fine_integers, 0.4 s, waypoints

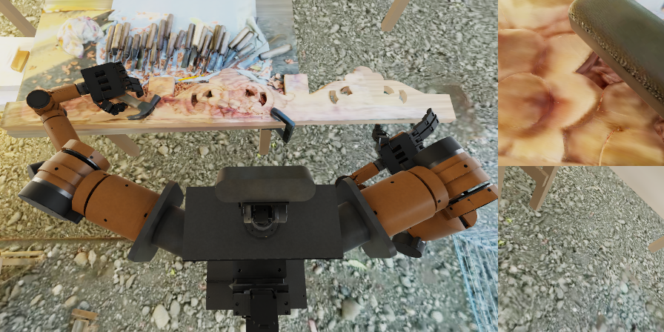R 336 -557 34, 79 -1 -61, 2 100 0, 150, tips -94 -46 167, -184 -207 116, -160 -231 111, -37 -91 43, -19 -109 35. L 496 533 21, 11 7 -99, 86 -51 6, 56, tips -95 71 151, -110 132 149, -82 148 151, -37 90 43, -18 109 36. Camera -152 24 1037, 32 0 -95, -1 -100 -1
33590,-55705,3385,210,22302,-70,15000,-9408,-4556,16711,-18380,-20674,11581,-16023,-23071,11141,-3726,-9054,4303,-1900,-10909,3509,49612,53306,2145,-27183,-15452,-2058,5645,-9480,7147,15126,-11001,13224,14905,-8248,14777,15091,-3692,9048,4267,-1802,10892,3576

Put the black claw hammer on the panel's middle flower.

33590,-55706,3385,210,22302,-71,15000,-9404,-4556,16711,-18359,-20659,11607,-15997,-23051,11175,-3758,-9074,4247,-1923,-10921,3461,49610,53322,1981,-27176,-15449,-2043,3098,-9449,7463,14839,-10317,12293,14620,-6865,12786,14596,-3718,9063,4217,-1801,10890,3574
